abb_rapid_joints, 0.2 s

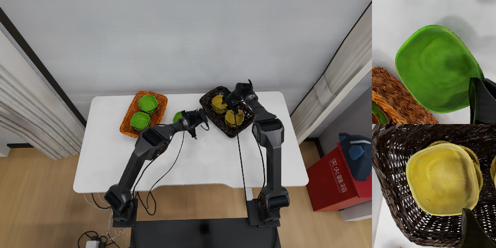R joints 7 131 -108 13 53 67, 514 -174 136, 25 21 -94, -86 -39 -32, 27. L joints -43 135 -101 30 56 4, 416 39 88, 34 19 -92, -82 -41 -39, 5. Camera -188 31 1152, 50 1 -87, 0 -100 -1
T_ROB_R: MoveAbsJ [6.8,131.4,-108.1,13.3,53.1,67.5], vmax, fine, tool0;
T_ROB_R: g_MoveTo 26.9;
T_ROB_L: MoveAbsJ [-42.9,135.0,-101.3,30.4,55.9,4.0], vmax, fine, tool0;
T_ROB_L: g_MoveTo 4.5;

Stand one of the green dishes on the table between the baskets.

T_ROB_R: MoveAbsJ [6.9,131.5,-107.6,13.0,52.7,67.5], vmax, fine, tool0;
T_ROB_R: g_MoveTo 26.5;
T_ROB_L: MoveAbsJ [-44.1,141.4,-108.8,30.3,58.4,2.3], vmax, fine, tool0;
T_ROB_L: g_MoveTo 0.0;
